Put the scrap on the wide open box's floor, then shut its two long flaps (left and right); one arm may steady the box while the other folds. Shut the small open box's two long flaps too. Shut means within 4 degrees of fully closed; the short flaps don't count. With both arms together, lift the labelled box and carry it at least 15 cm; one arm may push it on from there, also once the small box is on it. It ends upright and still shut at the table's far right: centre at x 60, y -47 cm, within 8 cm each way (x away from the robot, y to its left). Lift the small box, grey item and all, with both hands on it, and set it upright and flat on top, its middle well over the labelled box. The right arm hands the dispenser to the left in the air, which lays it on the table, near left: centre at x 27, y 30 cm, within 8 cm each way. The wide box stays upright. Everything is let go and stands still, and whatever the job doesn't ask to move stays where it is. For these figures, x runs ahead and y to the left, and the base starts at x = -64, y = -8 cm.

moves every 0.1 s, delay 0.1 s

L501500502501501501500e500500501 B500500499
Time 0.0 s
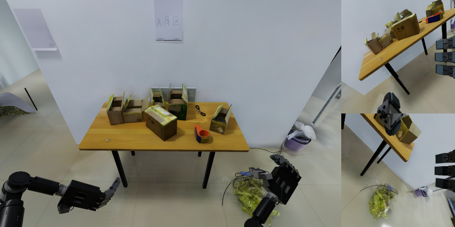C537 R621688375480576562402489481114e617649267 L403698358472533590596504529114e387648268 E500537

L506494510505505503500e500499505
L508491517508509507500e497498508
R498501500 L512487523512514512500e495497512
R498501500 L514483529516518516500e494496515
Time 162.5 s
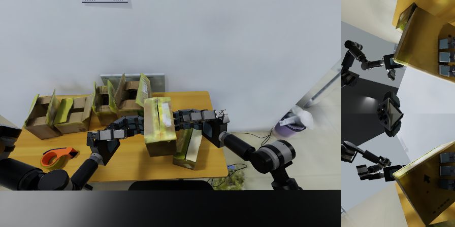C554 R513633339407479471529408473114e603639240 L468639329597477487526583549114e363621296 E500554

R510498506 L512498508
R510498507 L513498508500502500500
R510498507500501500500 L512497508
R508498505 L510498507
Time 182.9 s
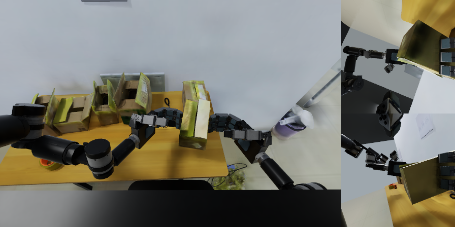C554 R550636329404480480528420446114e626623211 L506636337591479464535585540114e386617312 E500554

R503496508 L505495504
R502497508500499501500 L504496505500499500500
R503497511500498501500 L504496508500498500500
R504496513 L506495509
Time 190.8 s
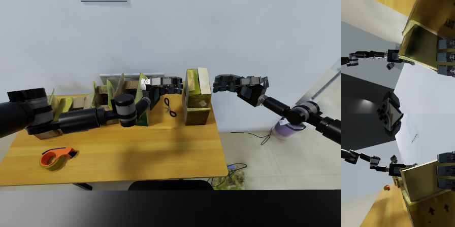C554 R570637393410478463539421453114e665610294 L509635391595478480529584546114e397608320 E500554

R504498488 L498498486
R504499490 L498498489
R503499490 L498498489
R503498488 L497498487
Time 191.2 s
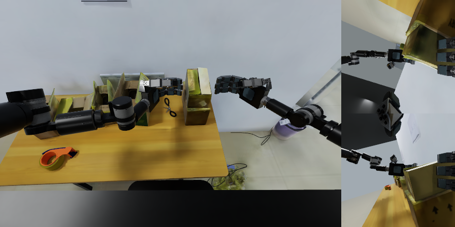C554 R572635388410478463539421452114e667611289 L508633386595477480530584546114e395608320 E500554

R504498488 L497498486
R503499490 L498498489
R503498490 L498498489
R503498488 L498498487
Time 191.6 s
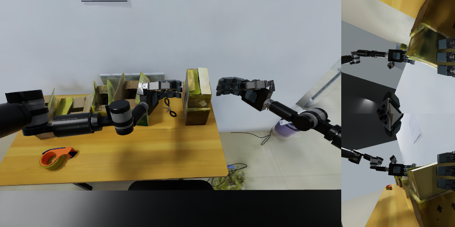C554 R573634384410478463539421452114e669611284 L508632381595477480530584546114e394609320 E500554

R504498488 L497498486
R503499490 L497498488
R503499490 L498498488
R503498488 L498498487
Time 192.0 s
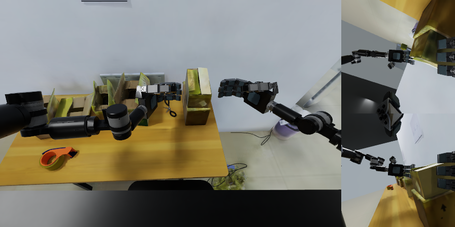C554 R574633379410478463539421452114e670611279 L507631375595477480530584546114e392610319 E500554

R503498488 L498498487
R503499490 L498499489
R503499490 L498499490
R502499491 L498498490
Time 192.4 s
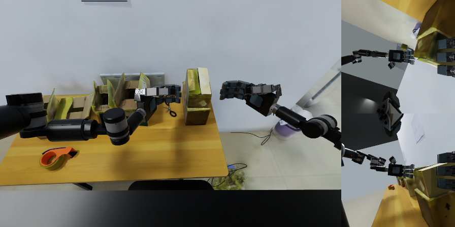C554 R576632375410478463539421453114e671611275 L506630370595477480530584546114e391611318 E500554

R502499492 L498498491
R502499493 L498499492
R502499494 L499499493
R502499494 L499499494
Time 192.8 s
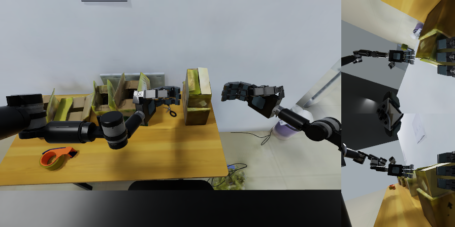C554 R577631372410478463539421452114e673610271 L505629367595477480530584546114e391611318 E500554

R501500496 L499500495
R501500496 L499500495
R501499496 L499500495
R501500496 L500499496
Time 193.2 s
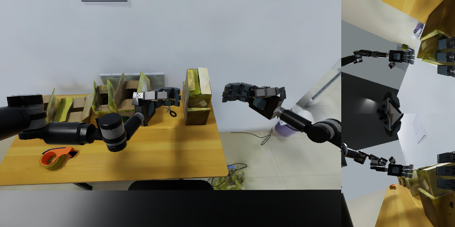C554 R577631370410478463539421453114e673610270 L505629365595477480530584546114e391612317 E500554

R501500496 L500500496
R501500497 L499500496
R500500497 L499500497
R500500497 L499500497
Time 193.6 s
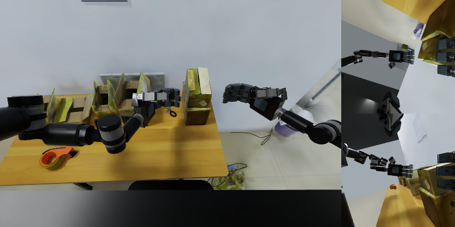C554 R578630369410478463539421453114e674609268 L505629363595477480529584546114e390612317 E500554

R501500498 L500500497
R501500498 L500500497
R501500498 L499500498
R500500498 L499500498
